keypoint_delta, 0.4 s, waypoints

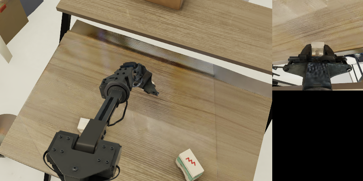R 24 780 414, 29 90 34, -76 1 65, 29. Camera 847, 0 89 45, 100 0 0

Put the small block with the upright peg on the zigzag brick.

R556460372502501484535501479
